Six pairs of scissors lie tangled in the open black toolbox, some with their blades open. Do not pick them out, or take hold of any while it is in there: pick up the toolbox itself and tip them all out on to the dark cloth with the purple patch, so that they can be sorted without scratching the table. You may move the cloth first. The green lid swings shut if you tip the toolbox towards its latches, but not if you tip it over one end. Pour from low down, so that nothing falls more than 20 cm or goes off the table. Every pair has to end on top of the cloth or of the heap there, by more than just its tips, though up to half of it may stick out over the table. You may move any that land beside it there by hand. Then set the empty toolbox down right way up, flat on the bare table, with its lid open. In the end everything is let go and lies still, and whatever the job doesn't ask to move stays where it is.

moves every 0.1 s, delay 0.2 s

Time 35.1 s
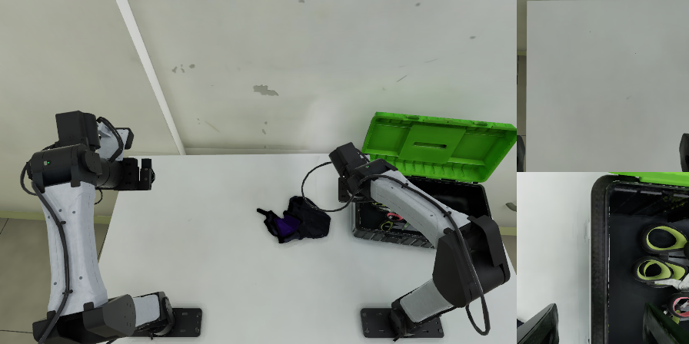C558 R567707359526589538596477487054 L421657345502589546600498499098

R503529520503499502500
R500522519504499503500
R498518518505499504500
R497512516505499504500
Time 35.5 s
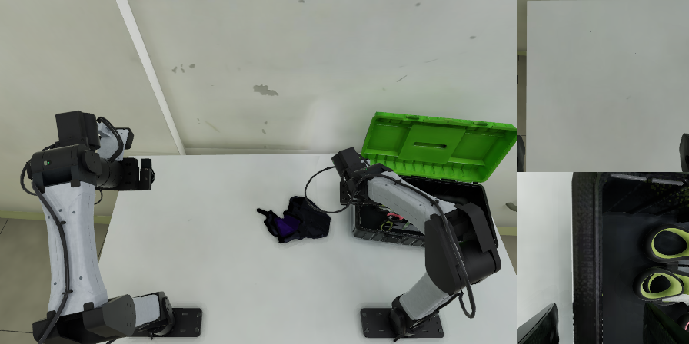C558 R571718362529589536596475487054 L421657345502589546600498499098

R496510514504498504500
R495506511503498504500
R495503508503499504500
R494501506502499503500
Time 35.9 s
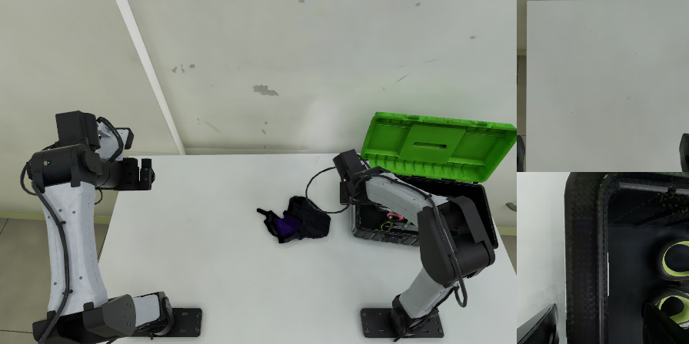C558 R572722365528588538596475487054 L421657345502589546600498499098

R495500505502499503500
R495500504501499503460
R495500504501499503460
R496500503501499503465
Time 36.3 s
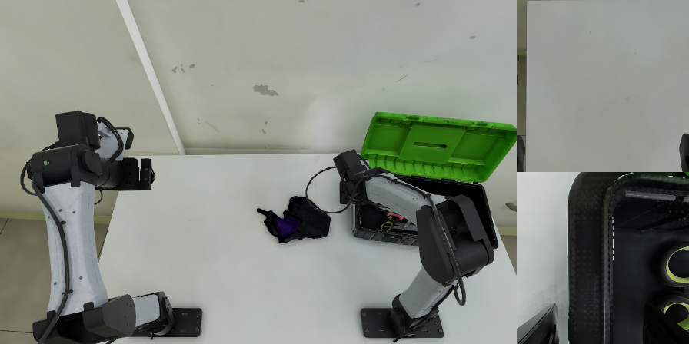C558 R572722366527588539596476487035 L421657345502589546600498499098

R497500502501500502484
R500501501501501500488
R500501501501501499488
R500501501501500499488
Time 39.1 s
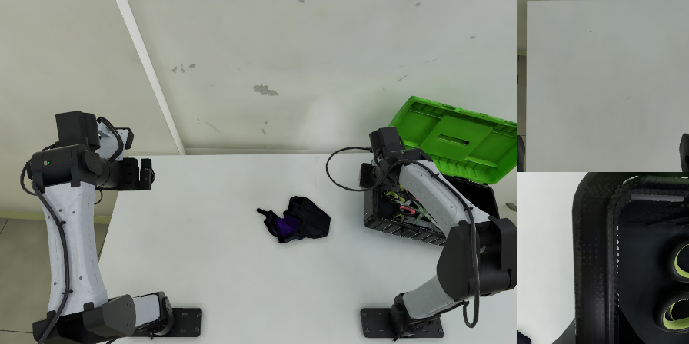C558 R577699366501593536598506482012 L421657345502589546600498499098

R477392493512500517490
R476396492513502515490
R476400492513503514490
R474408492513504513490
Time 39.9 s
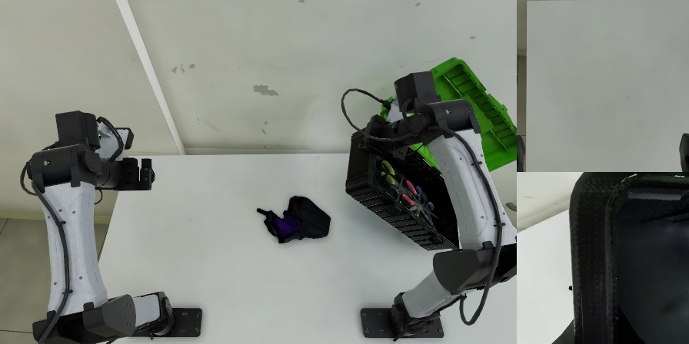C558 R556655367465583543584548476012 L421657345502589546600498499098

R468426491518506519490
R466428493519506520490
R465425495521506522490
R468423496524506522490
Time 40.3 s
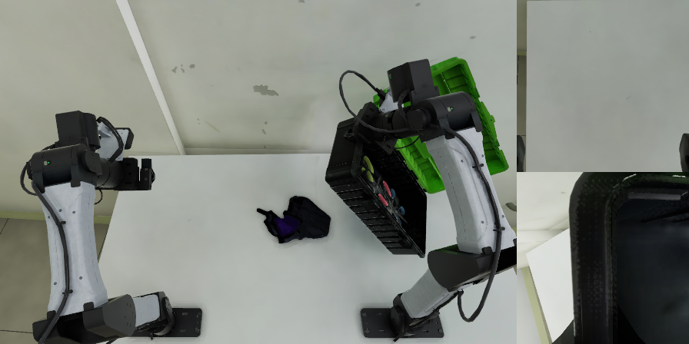C558 R545646365456577545574560469012 L421657345502589546600498499098

R471422497527506522490
R480425496527505519490
R487427494526505517490
R497429494525504514490
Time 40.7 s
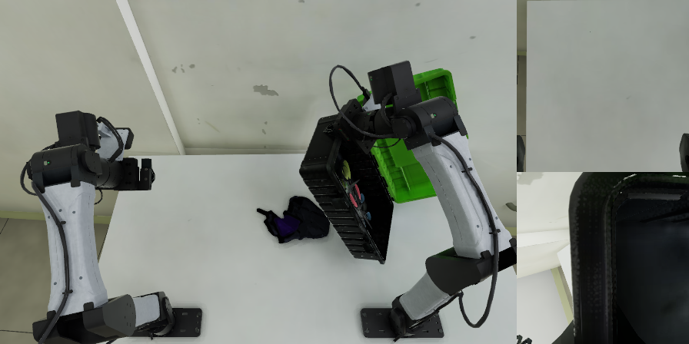C558 R533643366448570550562571466012 L421657345502589546600498499098

R503430493525503511490
R506431492524501509490
R506432491524500508490
R505432489524499508490
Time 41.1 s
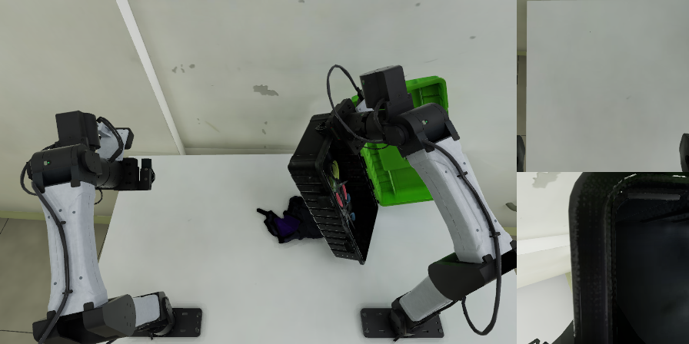C558 R531642367448567553558573464012 L421657345502589546600498499098

R504432489524498508490
R504434489523498508490
R503441491520498507490
R501455495517498506490
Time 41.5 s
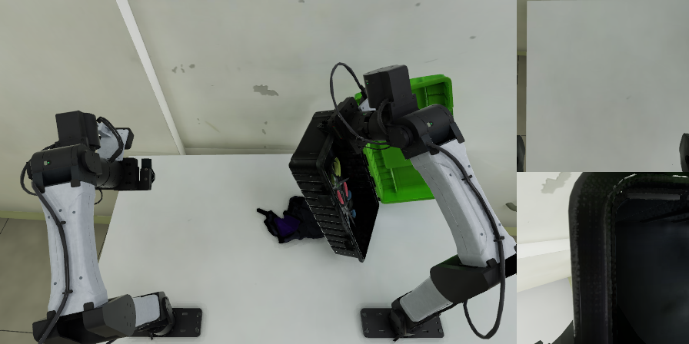C558 R532637365447563557556576468012 L421657345502589546600498499098

R499474500511498503490
R497491505506498501490
R496502508
R496505508
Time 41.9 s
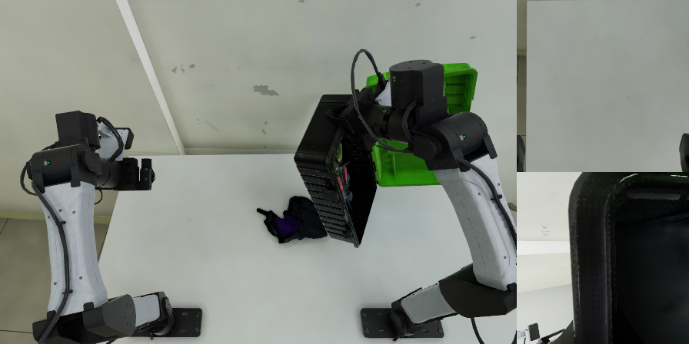C558 R533624362444551565552583480012 L421657345502589546600498499098

R496505507
R496505507
R496505506
R498504504
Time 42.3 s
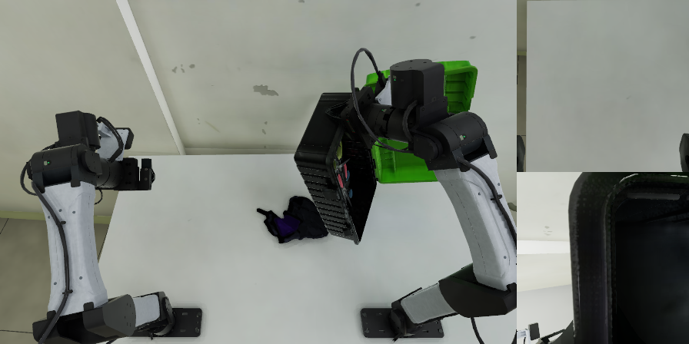C558 R532625363444551565553583481012 L421657345502589546600498499098

R499503501
R500502499
R500502499
hold
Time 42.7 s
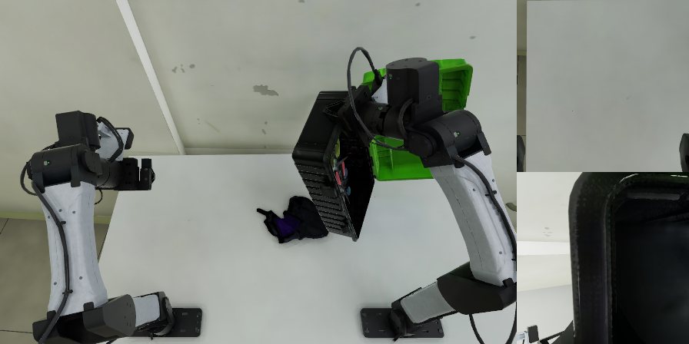C558 R532625364443550565553583482012 L421657345502589546600498499098

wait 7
R496499499500501501490
R492498500499502503490
R483496501499503505490
R475493502499504508490
R464491506500505510490
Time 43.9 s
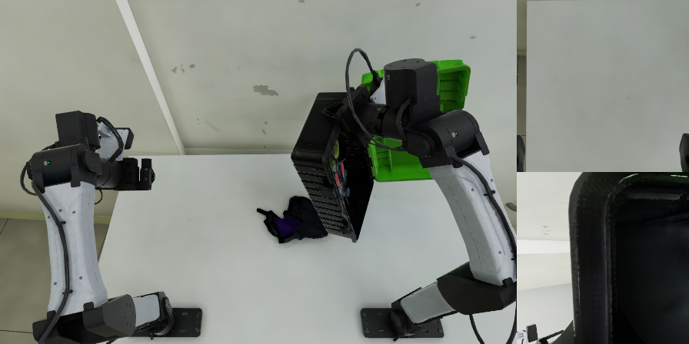C558 R530626364443551564552583481012 L421657345502589546600498499098

R456490509500507512490
R450490513501508514490
R446487515501509515490
R447484515502510515490
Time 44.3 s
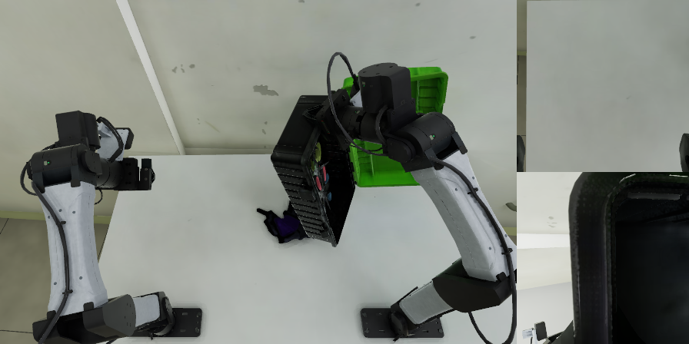C558 R517627364441549564548585479012 L421657345502589546600498499098

R449482516503510514490
R455481516504509513490
R462480516504508513490
R471482517504508511490
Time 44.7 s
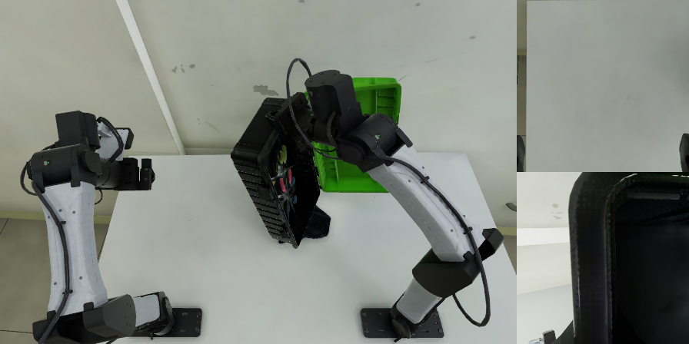C558 R497631367439546564542588476012 L421657345502589546600498499098

R477484518503507510490
R482485516503507509490
R485486513503506508490
R489483509503505508490
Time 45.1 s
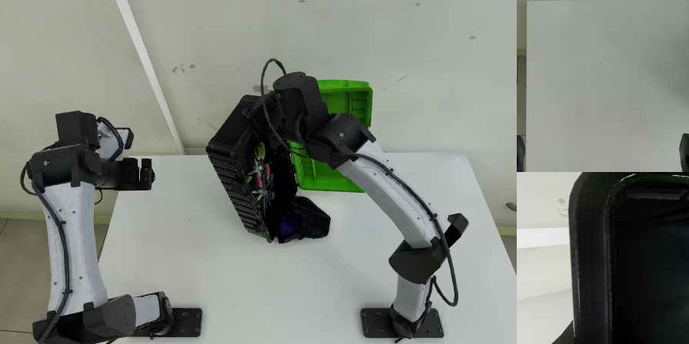C558 R487634372439544566538589476012 L421657345502589546600498499098

R492480505503504508490
R496476502503504509490
R499474500503504509490
R500473499503503509490
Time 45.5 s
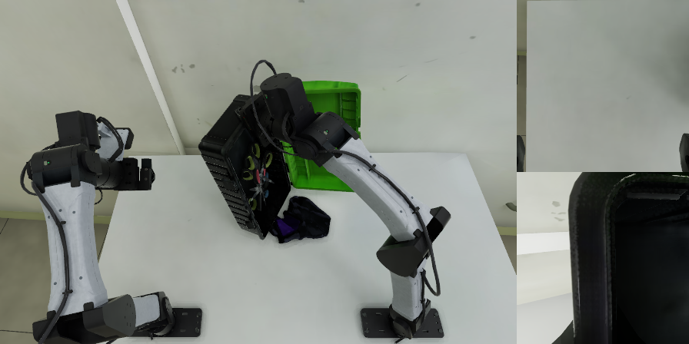C558 R484637375441544567538589475012 L421657345502589546600498499098

R500473499503503508490
R501474499503503508490
R501475499503503508490
R501479498502503507490
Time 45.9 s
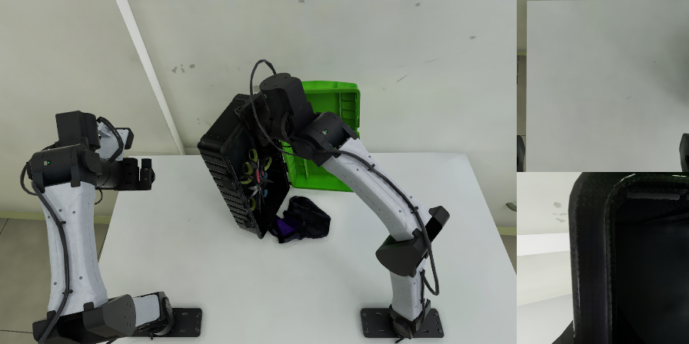C558 R484634376440542568536590476012 L421657345502589546600498499098

R501484498502502505490
R501487498501501504490
R502491499
R502494499
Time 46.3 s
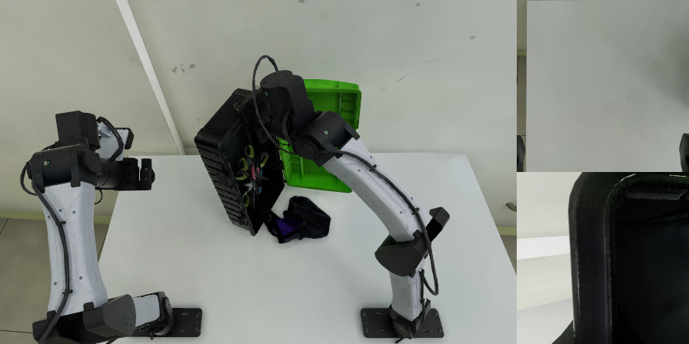C558 R483632375440539570532592476012 L421657345502589546600498499098

R502496500
R502497500
R502497500
R502497500
R502497500
R502497500
R501497499
R501497499
R501497498
R501497499
R500497498
R503498499
R505498500501500502490
R514499501500500505490
R522500501500500507490
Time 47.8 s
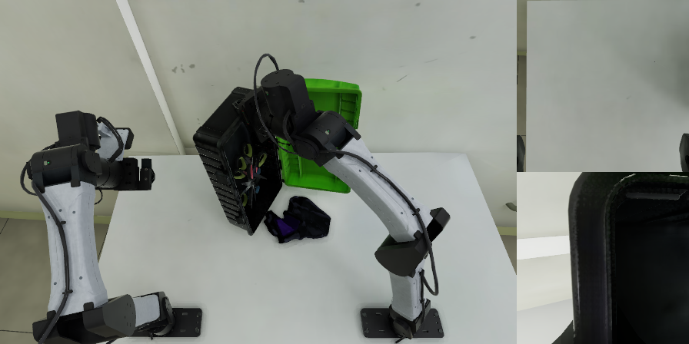C558 R483631375440539570531592476012 L421657345502589546600498499098

R531499502499501510490
R535497504500501512490
R534494499503501514490
R530491492505500516490
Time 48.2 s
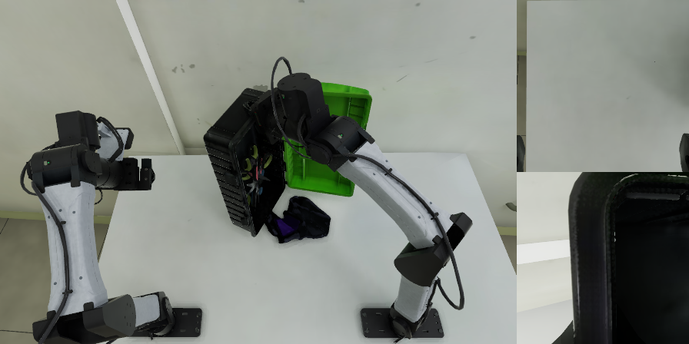C558 R493632375439536571526593475012 L421657345502589546600498499098

R525488484507499516490
R521485479509499516490
R514481481509498517490
R509478484509498517490
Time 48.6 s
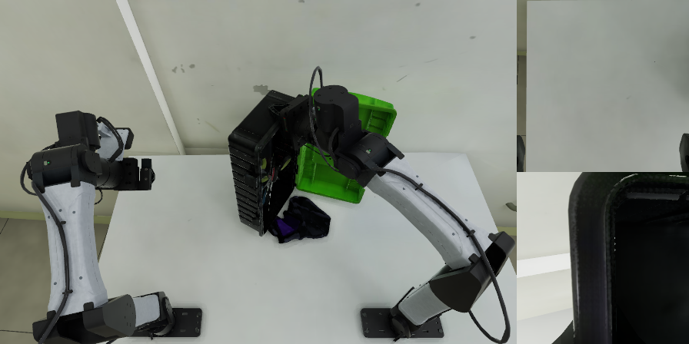C558 R505632371439527574516596479012 L421657345502589546600498499098

R504478490509499516490
R502481494508500515490
R500484495507500514490
R500487495506500512490
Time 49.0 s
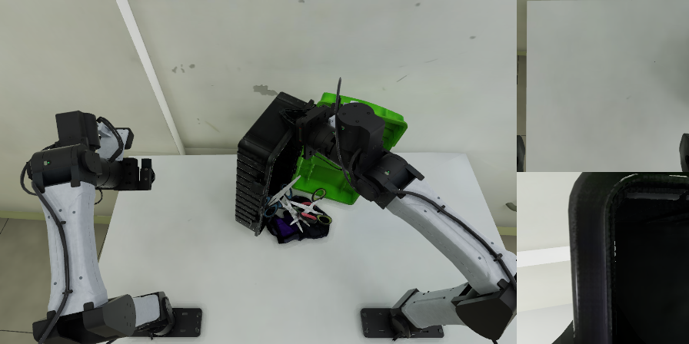C558 R509627365436514575506599487012 L421657345502589546600498499098

R499490494506500511490
R498493492506499510490
R496495490507499510490
R496497489507499509490
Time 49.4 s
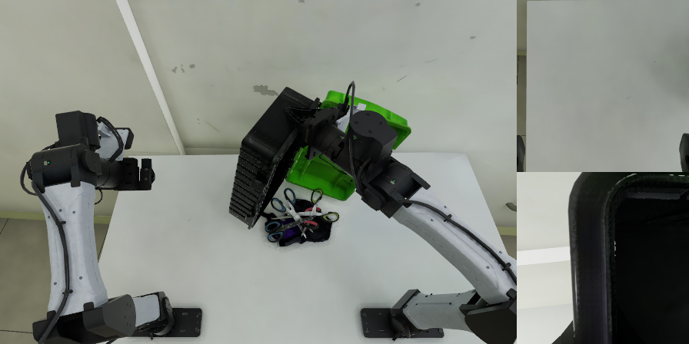C558 R511623363436504577498600493012 L421657345502589546600498499098

R495498488507499509490
R496501489506499508490
R498498486507499510490
R501495483507498511490
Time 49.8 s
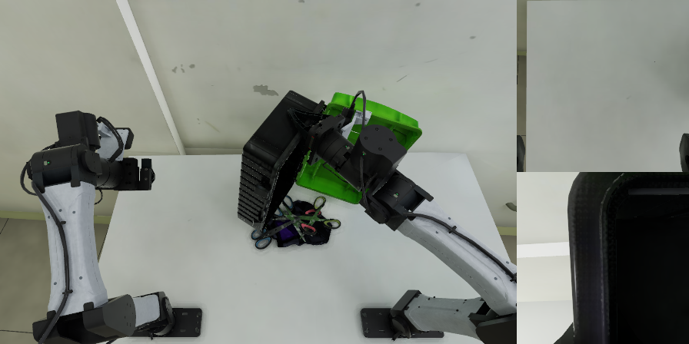C558 R512620358437493577491600501011 L421657345502589546600498499098

R511494483507498512490
R518495485506498513490
R523499489504499513490
R523505494502498512490
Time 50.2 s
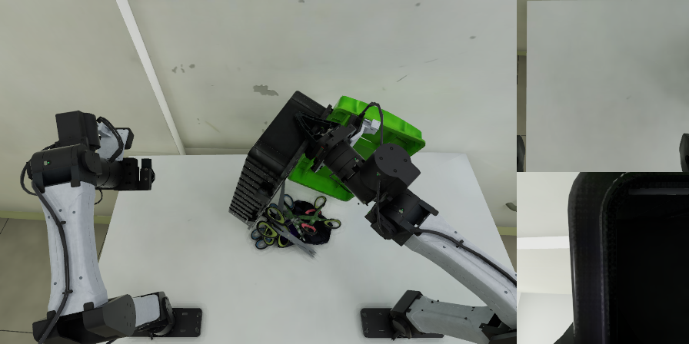C558 R517614351438477576479597512011 L421657345502589546600498499098

R514514501500498507490
R504521506498497503490
R481528513494495496490
R465533518491494490490
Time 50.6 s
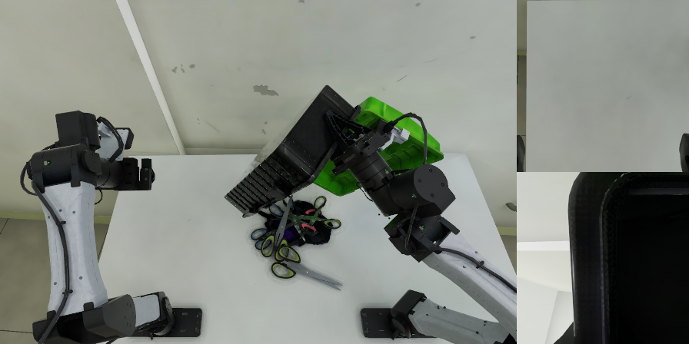C558 R528608347445463575466592520011 L421657345502589546600498499098

R455535526488494485490
R450534532485495481490
R456532532484496480490
R464531530483496479490
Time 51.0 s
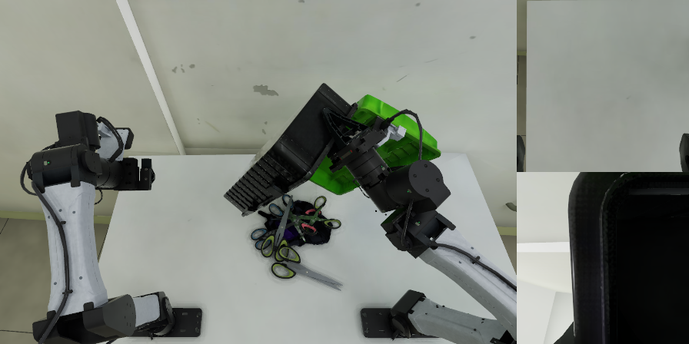C558 R523608351443469576471594516011 L421657345502589546600498499098

R471534525485496481490
R474540522485496482490
R476545518487496485490
R478548518487496486490
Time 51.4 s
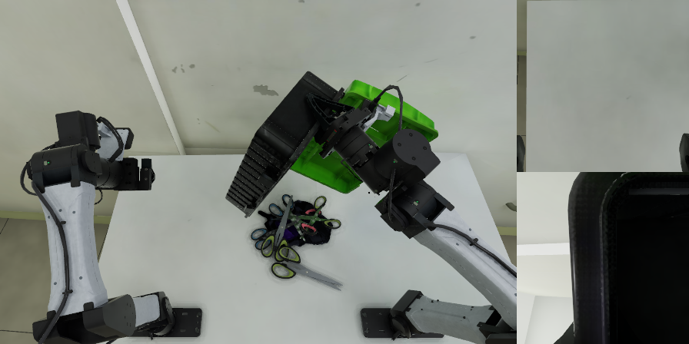C558 R518605355439480577479597509011 L421657345502589546600498499098

R479546517489497488490
R480542516490497489490
R482537516492497491490
R482535515492497492490
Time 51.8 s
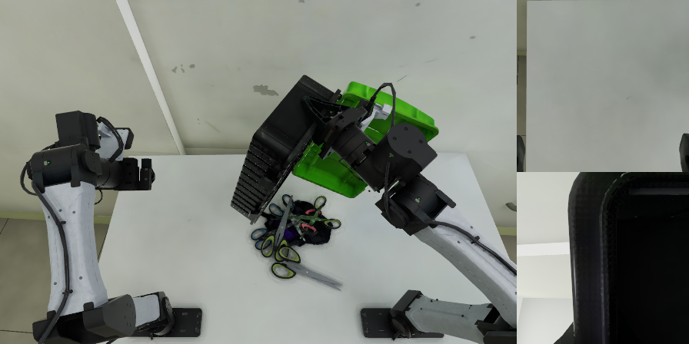C558 R517608355438485577483598505011 L421657345502589546600498499098

R484532514493497492490
R489525509494498494490
R496514504497499497490
R501502500
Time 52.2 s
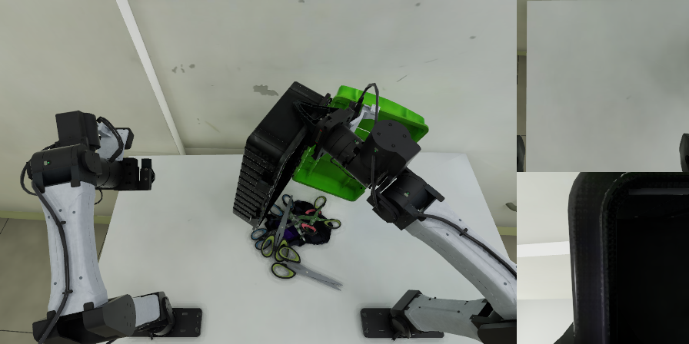C558 R513617359435495576490600498011 L421657345502589546600498499098

R502497499
R502497499
R502497499
R502497499
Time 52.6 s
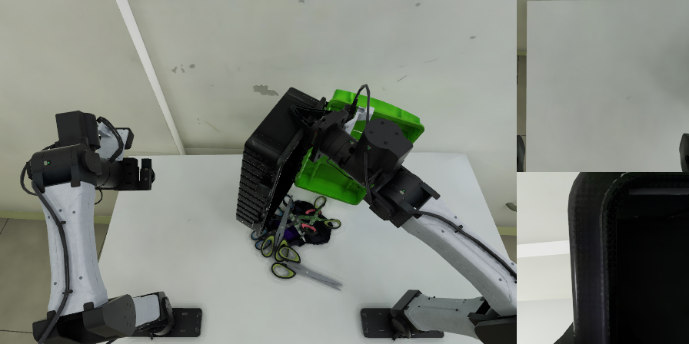C558 R512617359435496576491600497011 L421657345502589546600498499098

R502497499
R502497499
R502498499
hold
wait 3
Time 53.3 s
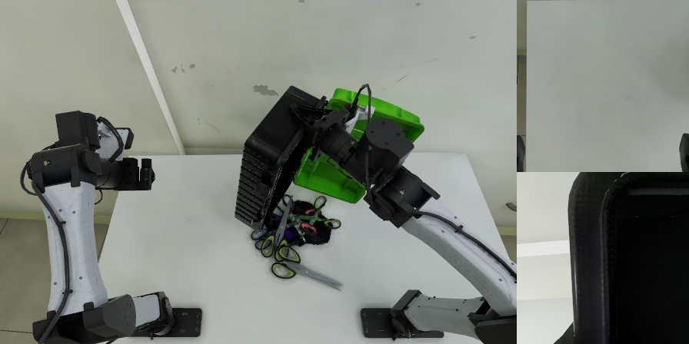C558 R513616359435495576490599498011 L421657345502589546600498499098

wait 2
R500501501499500497490
R500501503498500494490
R501503505496500487490
R503504507493499480490
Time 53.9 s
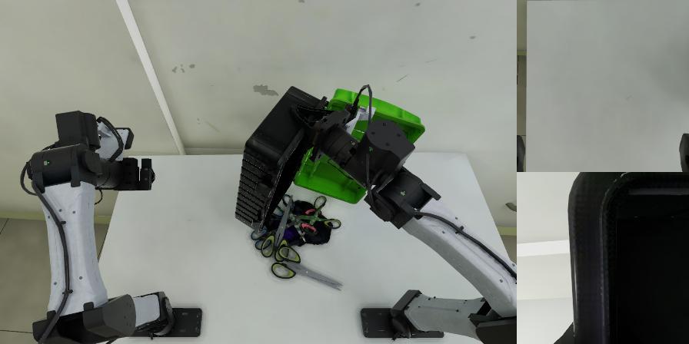C558 R513617359435495576491600498011 L421657345502589546600498499098

R507508510492498475490
R510519513490496472490
R515536513487495468490
R517548512485494465490
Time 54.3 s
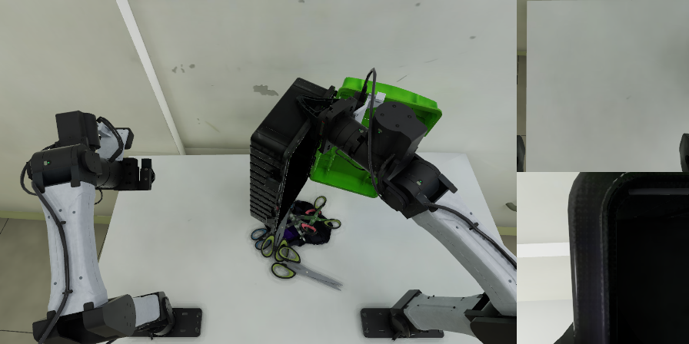C558 R517610361436504577504600498011 L421657345502589546600498499098

R521553508483493464490
R525553504483492464490
R530553500483492465490
R534555497483491466490
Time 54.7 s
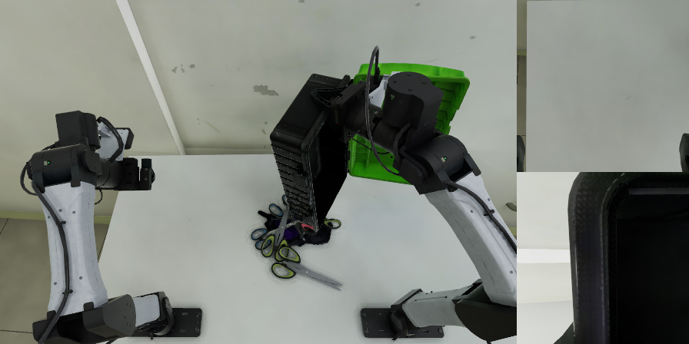C558 R527614365439528574532594490011 L421657345502589546600498499098

R546560494482490466490
R558564493481490466490
R568568490482489467490
R573569487482488468490
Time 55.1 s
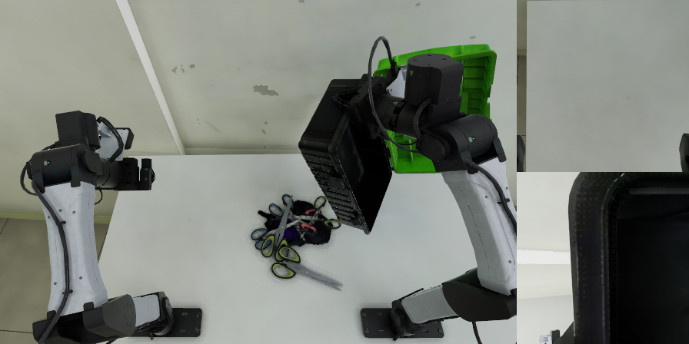C558 R544621367446546570553584486011 L421657345502589546600498499098

R572569484482486470490
R570567482482484472490
R567568482482483473490
R566568482483483474490
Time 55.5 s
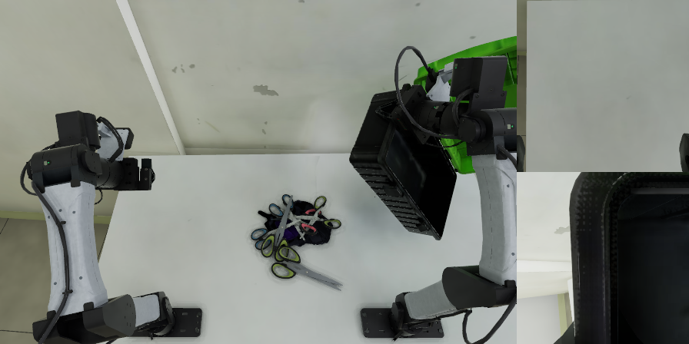C558 R567631367457561566570569482011 L421657345502589546600498499098

R561573482484483473490
R557581483483484473490
R536592485482487472490
R519593487484490470490
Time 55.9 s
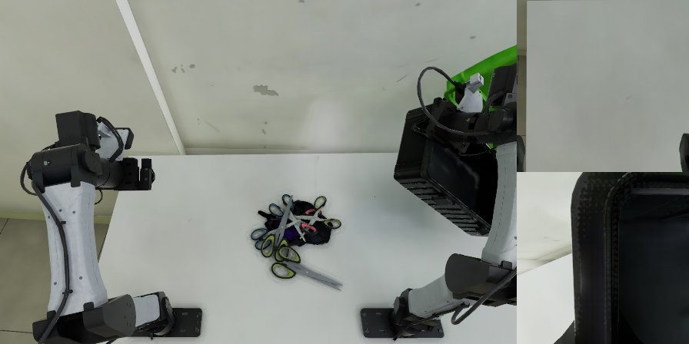C558 R589647365467574559584551483011 L421657345502589546600498499098

R497588489488493470490
R483579493492494470490
R479572498496497470490
R483572501496501470490
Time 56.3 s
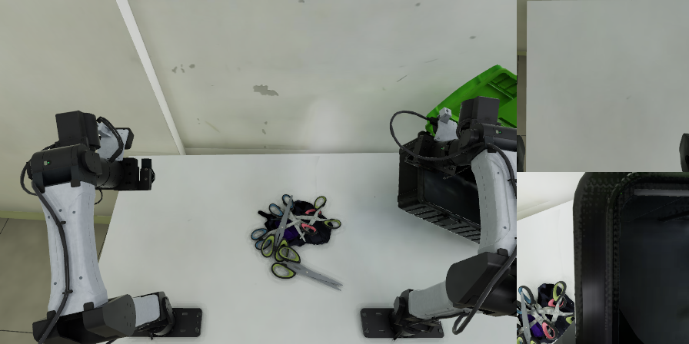C558 R587676363477586546594532487012 L421657345502589546600498499098

R494569501496506470490
R503567499495509471490
R510561498494510474490
R513560497493510475490
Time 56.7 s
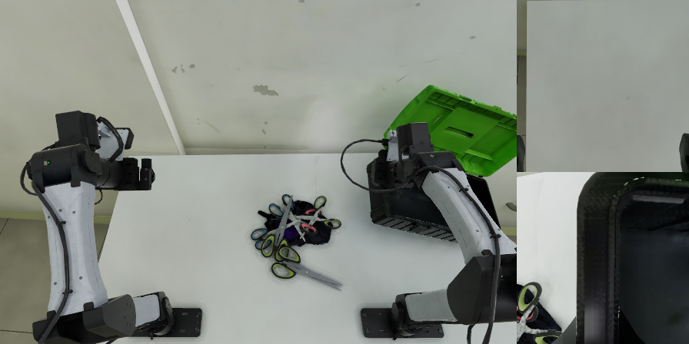C558 R575695364491588547599513494012 L421657345502589546600498499098

R513557494491508478490
R512554489490507480490
R512548487489506482490
R512544485489506484490
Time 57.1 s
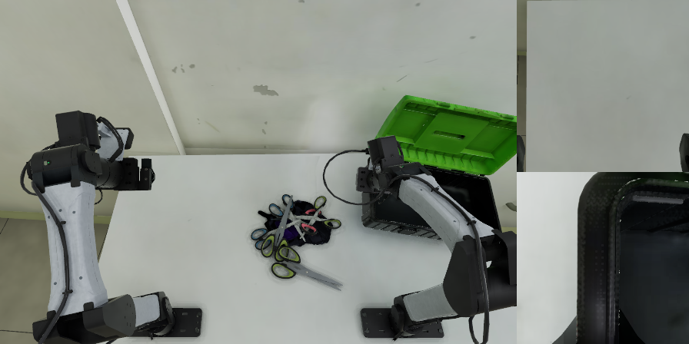C558 R574706367506587549600498491012 L421657345502589546600498499098

R512542483489506485490
R512542482488505485490
R513539480488505487490
R513536480488505488490
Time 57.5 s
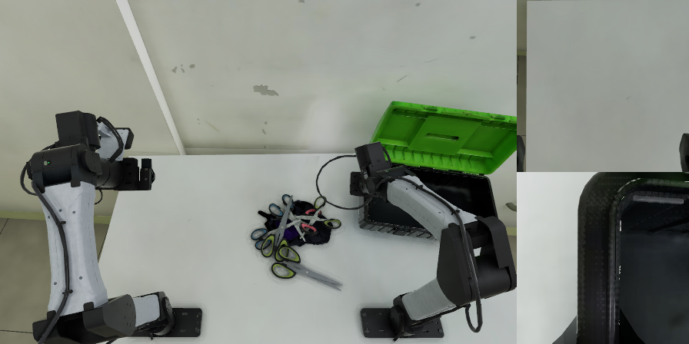C558 R573713369514586549599491489012 L421657345502589546600498499098

R513531478488505489490
R513527478488505490490
R513526477487504490490
R513526476487504491490
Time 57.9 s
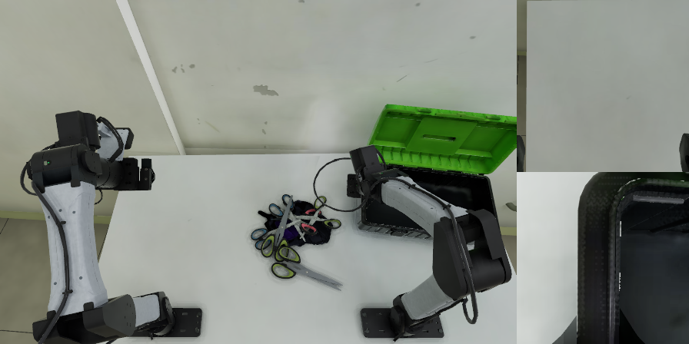C558 R573715370516585550599488488012 L421657345502589546600498499098

R513526476487504491490
R513526476487504491490
R513524476487504491490
R513518477489504492490
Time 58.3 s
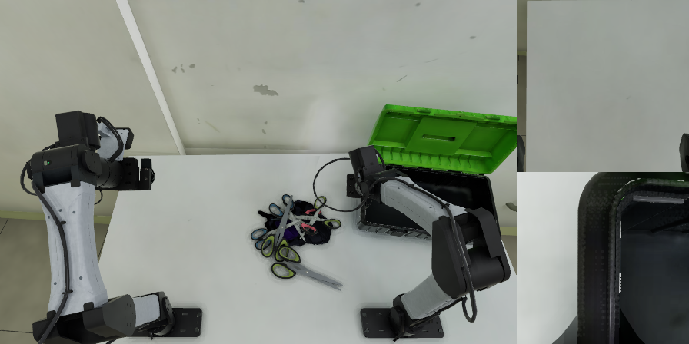C558 R573717370517586549598486489012 L421657345502589546600498499098

R514511480491505494490
R513509481492504494490
R512509481492504495490
R510509482491502495490
